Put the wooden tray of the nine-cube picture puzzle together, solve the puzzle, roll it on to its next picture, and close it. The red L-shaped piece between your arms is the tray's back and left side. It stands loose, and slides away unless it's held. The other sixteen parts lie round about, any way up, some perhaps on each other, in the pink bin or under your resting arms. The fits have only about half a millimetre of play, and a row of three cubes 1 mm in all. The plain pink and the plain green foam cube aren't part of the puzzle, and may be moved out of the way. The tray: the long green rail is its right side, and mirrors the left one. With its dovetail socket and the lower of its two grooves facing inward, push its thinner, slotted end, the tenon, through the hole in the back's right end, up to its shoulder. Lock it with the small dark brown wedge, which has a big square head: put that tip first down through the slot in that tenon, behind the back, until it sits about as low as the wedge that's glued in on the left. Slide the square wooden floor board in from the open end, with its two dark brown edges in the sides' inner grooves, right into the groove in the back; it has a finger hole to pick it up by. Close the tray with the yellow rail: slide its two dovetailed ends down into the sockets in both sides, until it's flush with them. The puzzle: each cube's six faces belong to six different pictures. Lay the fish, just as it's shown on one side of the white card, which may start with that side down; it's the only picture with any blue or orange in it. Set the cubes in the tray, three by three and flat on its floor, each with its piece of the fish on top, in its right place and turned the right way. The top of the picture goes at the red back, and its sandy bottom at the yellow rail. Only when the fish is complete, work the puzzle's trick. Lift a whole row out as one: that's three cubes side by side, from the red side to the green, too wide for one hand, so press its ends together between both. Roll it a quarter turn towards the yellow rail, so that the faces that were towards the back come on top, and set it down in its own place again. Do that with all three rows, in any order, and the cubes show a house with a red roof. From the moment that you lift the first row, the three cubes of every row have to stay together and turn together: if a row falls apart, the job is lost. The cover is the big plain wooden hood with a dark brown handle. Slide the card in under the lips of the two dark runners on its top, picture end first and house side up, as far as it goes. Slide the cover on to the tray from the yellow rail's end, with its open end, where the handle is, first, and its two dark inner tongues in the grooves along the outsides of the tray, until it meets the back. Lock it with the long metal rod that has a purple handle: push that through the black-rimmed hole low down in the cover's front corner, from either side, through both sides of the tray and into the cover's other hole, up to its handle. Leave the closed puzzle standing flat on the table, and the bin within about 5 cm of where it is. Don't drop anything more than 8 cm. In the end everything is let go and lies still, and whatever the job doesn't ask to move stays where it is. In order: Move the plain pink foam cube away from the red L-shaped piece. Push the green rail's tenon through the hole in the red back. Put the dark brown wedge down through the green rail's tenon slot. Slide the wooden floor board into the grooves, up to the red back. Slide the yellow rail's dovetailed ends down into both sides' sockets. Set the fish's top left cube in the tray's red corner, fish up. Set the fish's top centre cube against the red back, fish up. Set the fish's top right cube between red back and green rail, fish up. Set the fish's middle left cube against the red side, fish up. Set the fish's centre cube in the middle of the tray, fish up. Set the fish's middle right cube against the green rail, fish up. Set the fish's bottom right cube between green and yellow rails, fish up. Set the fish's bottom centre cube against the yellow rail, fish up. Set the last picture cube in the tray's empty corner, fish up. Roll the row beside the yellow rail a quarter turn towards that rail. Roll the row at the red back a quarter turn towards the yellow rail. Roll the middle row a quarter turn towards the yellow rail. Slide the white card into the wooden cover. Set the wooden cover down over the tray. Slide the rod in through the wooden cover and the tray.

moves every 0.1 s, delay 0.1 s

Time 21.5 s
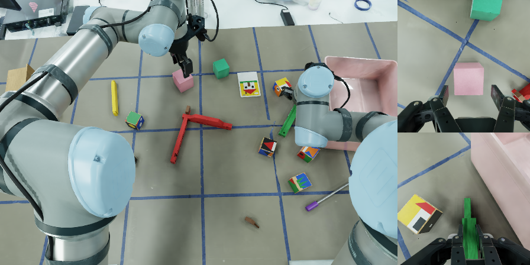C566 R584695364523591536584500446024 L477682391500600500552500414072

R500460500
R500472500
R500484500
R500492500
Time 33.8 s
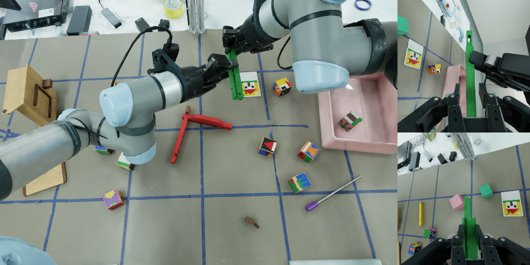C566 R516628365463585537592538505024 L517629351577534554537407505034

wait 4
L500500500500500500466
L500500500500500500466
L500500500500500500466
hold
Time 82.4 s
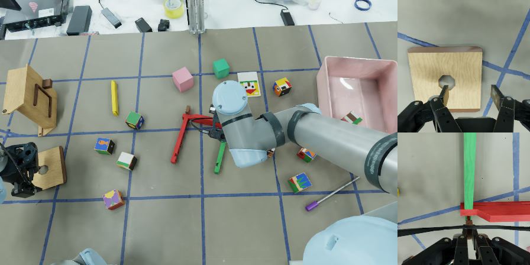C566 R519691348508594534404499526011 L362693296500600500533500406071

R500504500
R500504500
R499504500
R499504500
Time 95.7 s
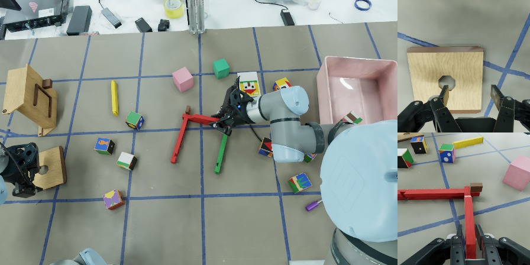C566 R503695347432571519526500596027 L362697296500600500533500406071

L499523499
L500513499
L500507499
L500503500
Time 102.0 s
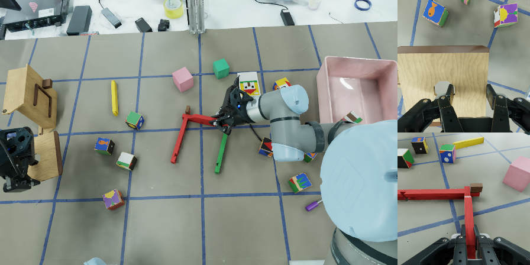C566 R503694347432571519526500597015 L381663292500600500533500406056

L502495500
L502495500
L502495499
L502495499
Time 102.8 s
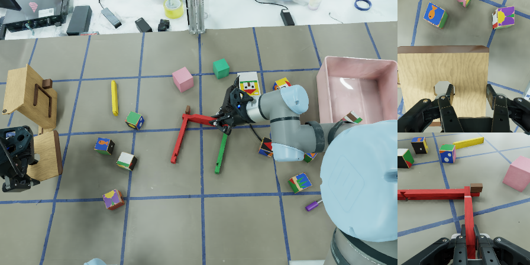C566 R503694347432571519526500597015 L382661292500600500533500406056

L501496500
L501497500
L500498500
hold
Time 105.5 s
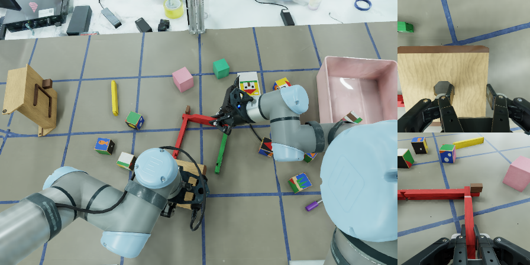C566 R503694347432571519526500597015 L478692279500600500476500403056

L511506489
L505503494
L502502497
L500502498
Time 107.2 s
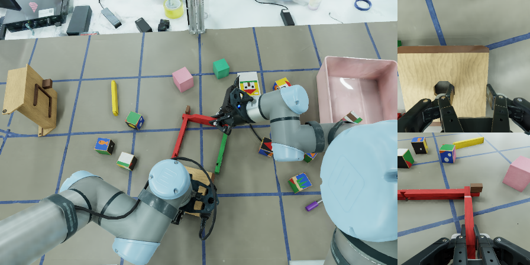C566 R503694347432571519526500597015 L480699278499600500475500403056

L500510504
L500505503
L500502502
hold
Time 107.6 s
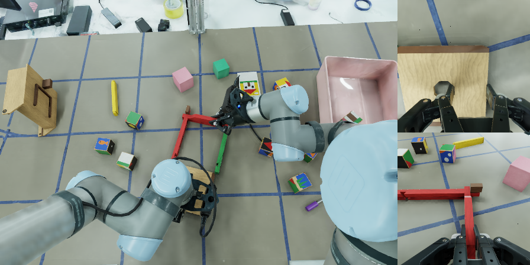C566 R503694347432571519526500597015 L480701278499600500475500403056

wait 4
L501500502
L501500502
L502500503500499499490
L502500504
L502499505
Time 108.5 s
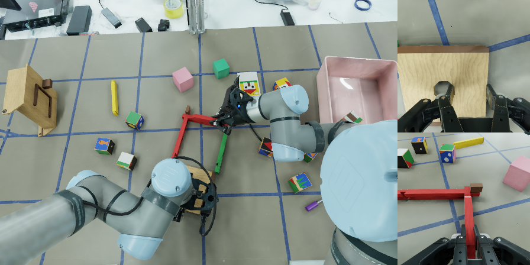C566 R503694347432571519526500597015 L481701279500600500475500403056

L502499505
L502499505
L502500505
L501500505
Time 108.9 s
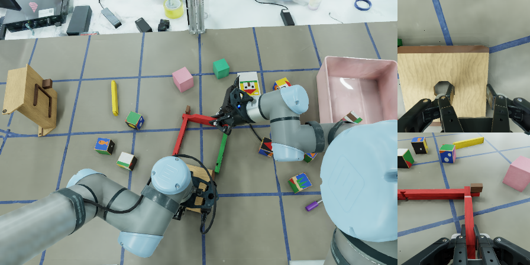C566 R503694347432571519526500597015 L481701280500600500475500403056

L502500506
L502500507
L503500509
L503500511
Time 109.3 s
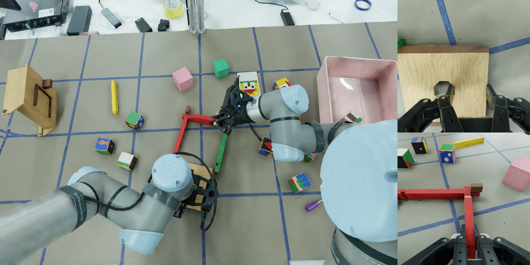C566 R503694347432571519526500597015 L481701282500600500475500403056

L504500513
L504500514
L504500515
L504500515
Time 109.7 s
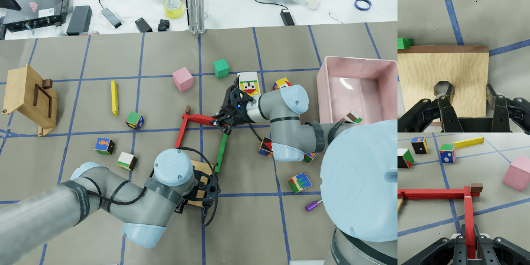C566 R503694347432571519526500597015 L482701285500600500475500403056

L504500515
L504500515
L504500515
L504500515
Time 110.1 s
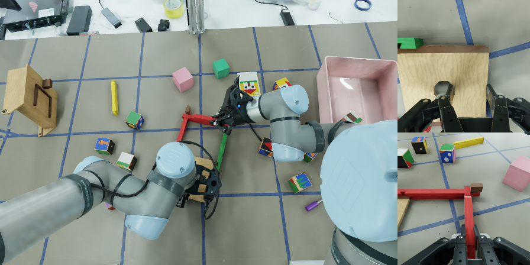C566 R503694347432571519526500597015 L483701289500600500475500403056

L504500516
L504500516
L504500516
L504500516
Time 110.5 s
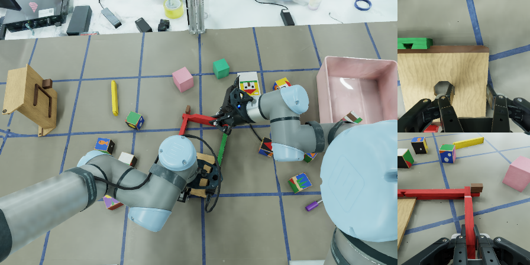C566 R503694347432571519526500597015 L484701293500600500475500403056

L504499515
L504499515
L505499515
L505499516
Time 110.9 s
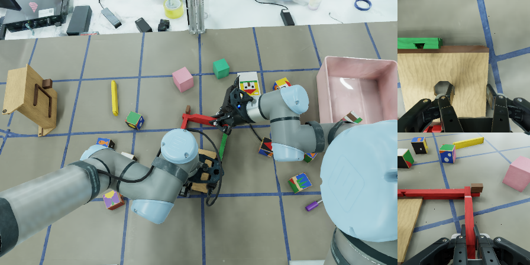C566 R503694347432571519526500597015 L485701296500600500475500403056

L505500516
L505500516
L504500516
L504500516
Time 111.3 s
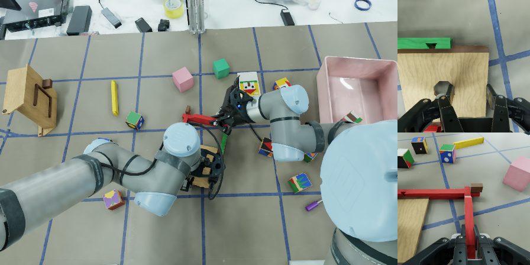C566 R503694347432571519526500597015 L486701300500600500475500403056

L504500516
L504500516
L504499516
L504499515
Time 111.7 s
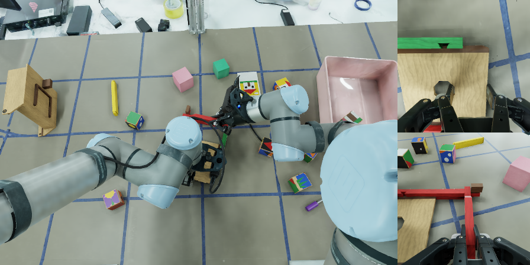C566 R503694347432571519526500597015 L487701304500600500475500403056

L504499515
L504500516
L504500516
L504500516
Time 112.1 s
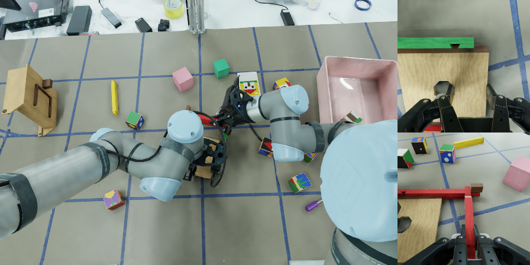C566 R503694347432571519526500597015 L488701307500600500475500403056

L504500516
L504500515
L503499512
L503499511
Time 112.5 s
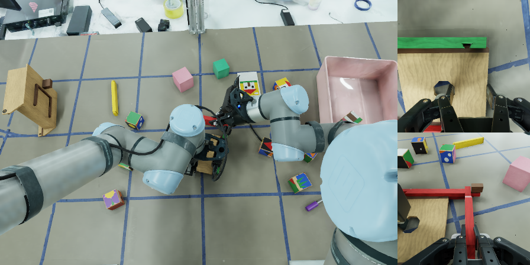C566 R503694347432571519526500597015 L489701311500600500475500403056

L503499511
L503500510
L503500510
L503500510
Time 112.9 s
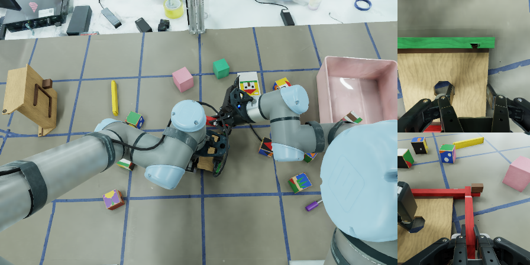C566 R503694347432571519526500597015 L490701313500600500475500403056

L503500509
L502499508
L502499507
L502499507
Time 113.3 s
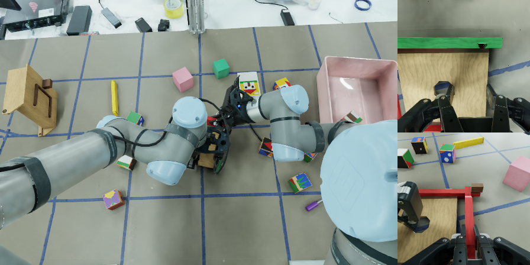C566 R503694347432571519526500597015 L490701316500600500475500403056

L502500507
L502500507
L502500506
L501500504
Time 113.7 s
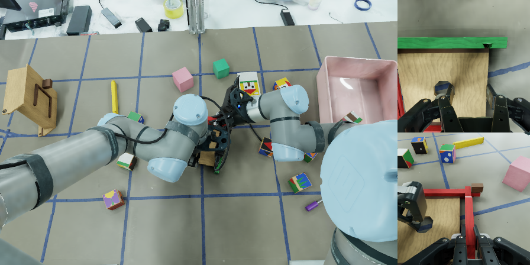C566 R503694347432571519526500597015 L491701317500600500475500403056

L501500504
L501499504
L501499504
L501499504
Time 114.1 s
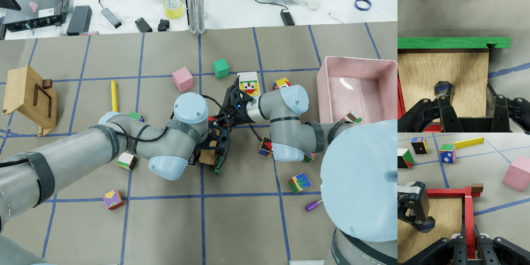C566 R503694347432571519526500597015 L491701318500600500475500403056

L501500504
L501500504
L501500504
L501500504
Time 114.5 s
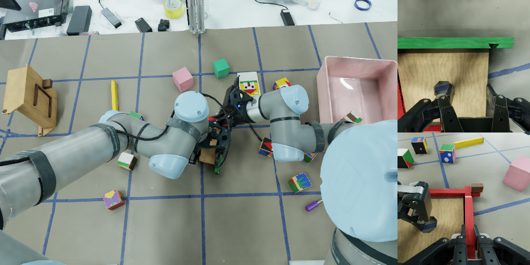C566 R503694347432571519526500597015 L491701319500600500475500403056

L501500504
L501500503
L501499503
L501499503
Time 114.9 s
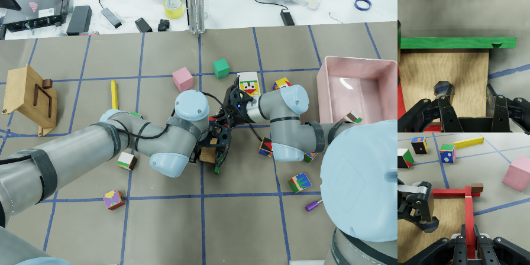C566 R503694347432571519526500597015 L491701320500600500475500403056

L501499503
L500500502
L500500502
hold
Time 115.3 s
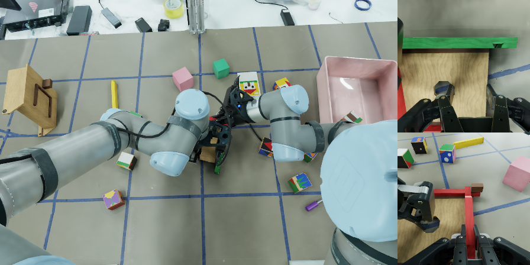C566 R503694347432571519526500597015 L491701320500600500475500403056

hold
hold
L500500500
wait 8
R500500500500500500520 L500500500500500500514
R500500500500500500520 L500500500500500500510
R500500500500500500520 L500500500500500500510
R500500500500500500520 L500500500500500500510
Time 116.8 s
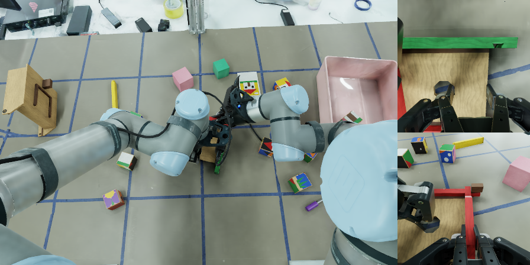C566 R503694347432571519526500597021 L491701320500600500475500403056

R500500500500500500514 L500500500500500500509
hold
hold
R500499500
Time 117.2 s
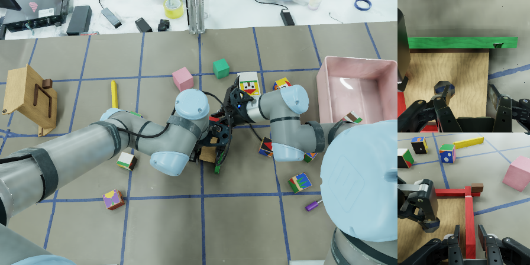C566 R503694347432571518526500597035 L491701320500600500475500403065

R500500500
R500499500
R500499500
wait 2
R502496499 L499494500
R505494498 L498488501
R508491498 L497482501
R510490498 L497477503
R511488497 L497476503
R512488497 L497475503
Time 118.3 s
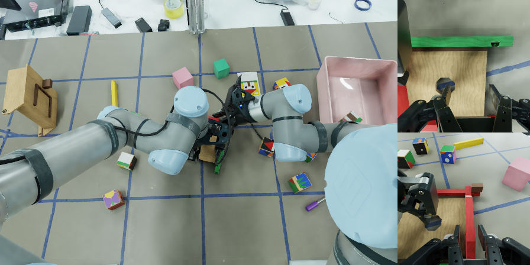C566 R505692346432571518526500597035 L491697320500600500475500403065

R511489497 L497476503
R510489498 L496477504
R509490498 L494479504
R508491498 L494481505
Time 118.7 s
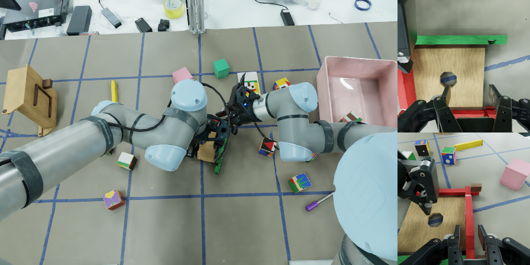C566 R507690346432571518526500597035 L490692321500600500475500403065

R508492498 L493482505
R507493498 L493484505
R507494499 L494485505
R506494499 L494486504
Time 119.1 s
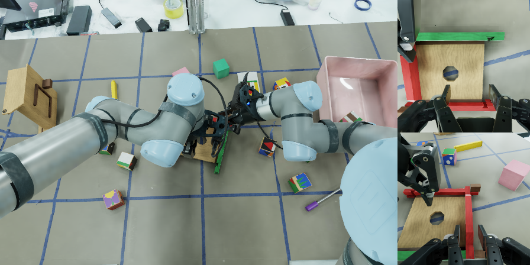C566 R509688345432571518526500597035 L488688322500600500475500403065

R505495499 L495488504
R505495499 L496489504
R504495499 L496490503
R504496499 L496490503
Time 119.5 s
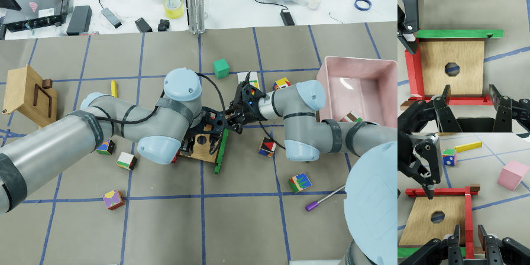C566 R510687345432571518526500597035 L487686323500600500475500403065

R503496499 L497491503
R503497499 L497492503
R503497499 L497493503
R503497500 L497493502
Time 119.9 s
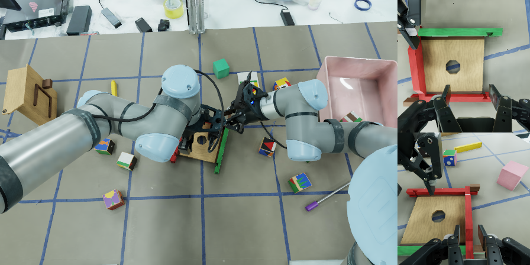C566 R511686345432571518526500597035 L486684323500600500475500403065

R502497500 L498494502
R502498500 L498494502
R502498500 L498494502
R502498500 L498494502
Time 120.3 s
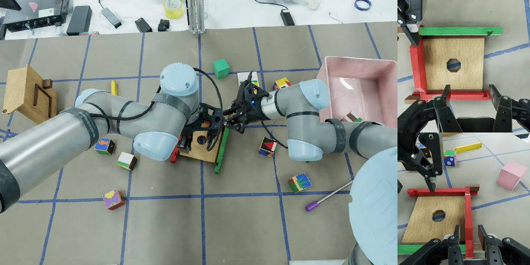C566 R512685344432571518526500597035 L486683324500600500475500403065

R502498500 L498494502
R502498500 L498495502
R502498500 L499495501
L499495501500500500469
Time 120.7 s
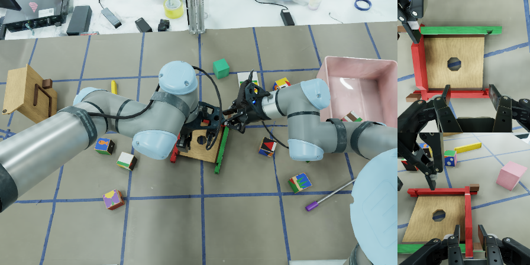C566 R512685344432571518526500597035 L485682324500600500475500403065

L499495501500500500469
L500495501500500500469
L500495501
L500495501500500500482
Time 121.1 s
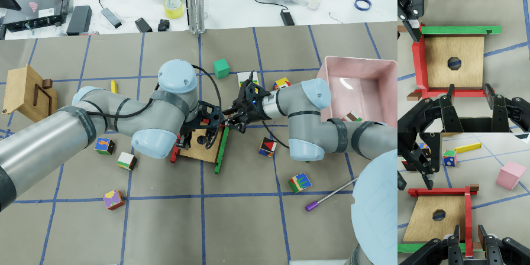C566 R512685344432571518526500597035 L485681324500600499475500403036

L500496500
L500497500
L500498500
hold
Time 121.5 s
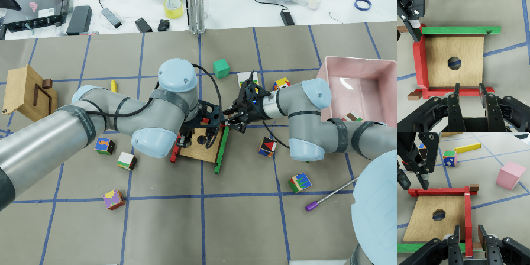C566 R512685344432571519526500597035 L485680324500600500475500403034

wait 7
L499501503501499500500
L496504509502495499500
L491508520505489498500
L484514532508481497500
L476520544511473496500
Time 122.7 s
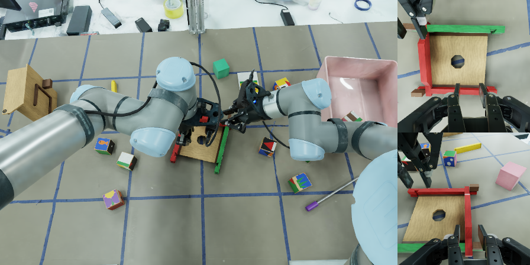C566 R512685344432571519526500597035 L484681329502600504483504402034

L468523555514465494500
L459526564516458492500
L449526570518452490500
L440526573520447487500
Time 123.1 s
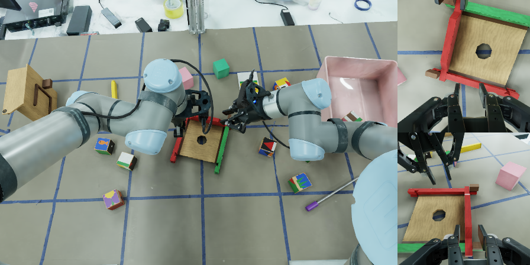C566 R512685344432571519526500597035 L476686341504599515511515402034

L431524573522444485500
L424522570524442483500
L417518566525441480500
L412514559526441478500
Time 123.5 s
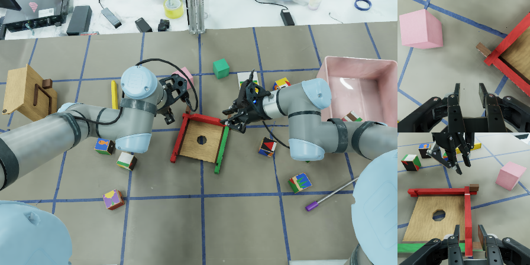C566 R512685344432571519526500597035 L460691359504593536556528422034

L409510551526442477500
L408506543526444476500
L410502534526448475500
L414499525525452476500
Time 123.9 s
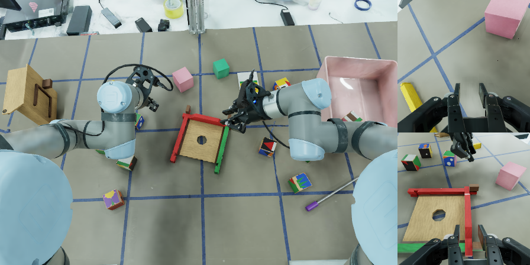C566 R512685344432571519526500597035 L439693372498583556590526464034

L420497517524457477500
L428495510522463479500
L438495505519469481500
L450495502516475485500
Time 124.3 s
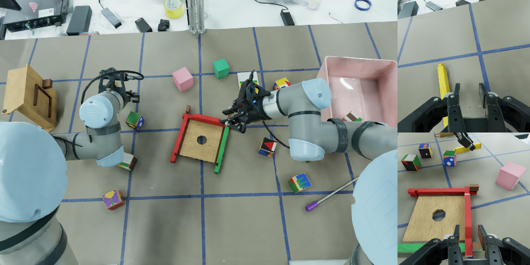C566 R512685344432571519526500597035 L420692377491571570599511502034

L464497500512482489500
L477499499508489493500
L487500498504493496500
L493502498502497498500
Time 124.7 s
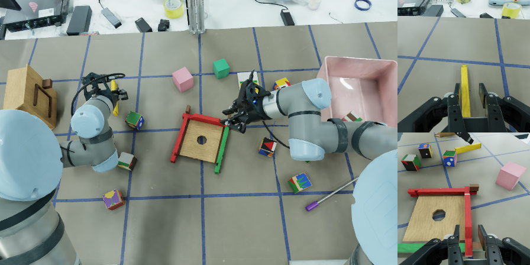C566 R512685344432571519526500597035 L412690377486565575599502517034

L497502498
L499502498
L500502499
L500503499
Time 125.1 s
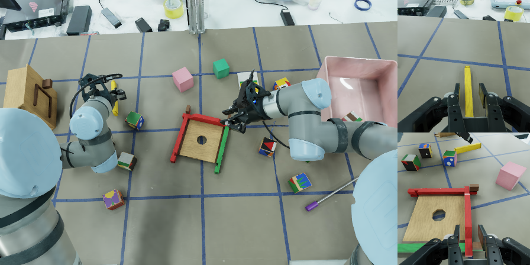C566 R512685344432571519526500597035 L411691377486564575598501518034

L500503499
L500503499
L500502499
L500502499
L500502499
L500502499
L500502499
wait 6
L498507509
L495522526
L493530535
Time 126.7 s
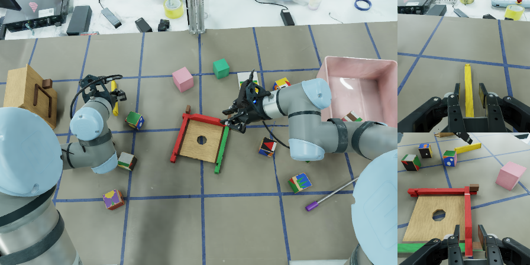C566 R512685344432571519526500597035 L411692378486565575598501518034

L493527532
L495520523
L497511513
L498506507
